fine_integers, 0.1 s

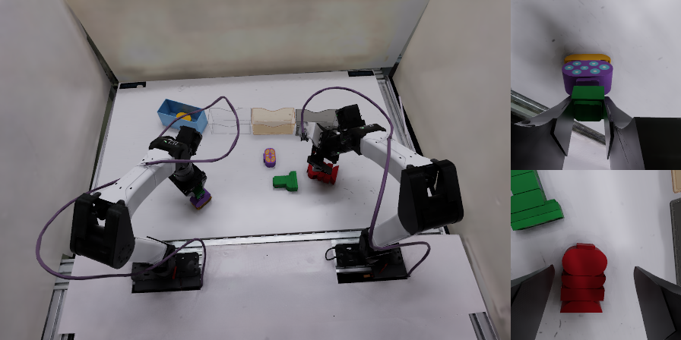R 309 -185 94, 30 57 -76, 94 -29 15, 85. L 219 212 96, 19 10 -98, 68 -73 6, 31. Camera -191 27 936, 48 -1 -88, -5 -100 -2
30932,-18500,9445,-21362,-16682,-8999,8460,21853,21240,9583,-28811,-11392,-3392,3097

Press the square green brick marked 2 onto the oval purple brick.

31287,-20081,9678,-22057,-16438,-9095,8460,21876,21244,9618,-28818,-11406,-3417,1569
